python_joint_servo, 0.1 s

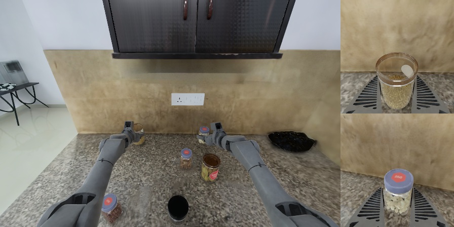R joints -53 -9 -5 -81 4 -37 13, 630 -192 84, 83 21 -51, 24 -97 -1, 74. L joints 50 6 0 -74 -5 34 -2, 656 265 81, 86 -1 -51, -1 -100 1, 90. Base. Camera -105 28 675, 87 1 -50, 1 -100 0
right.servo_j([-0.933, -0.161, -0.082, -1.410, 0.069, -0.640, 0.232])
right.gripper.move(0.074)
left.servo_j([0.872, 0.096, 0.001, -1.290, -0.082, 0.598, -0.037])
left.gripper.move(0.090)
base.move(0.000, 0.000, 0.000)

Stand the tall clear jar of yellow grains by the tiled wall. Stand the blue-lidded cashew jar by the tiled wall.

right.servo_j([-0.835, -0.131, -0.109, -1.213, 0.059, -0.540, 0.229])
right.gripper.move(0.063)
left.servo_j([0.864, 0.096, 0.002, -1.258, -0.081, 0.571, -0.038])
left.gripper.move(0.079)
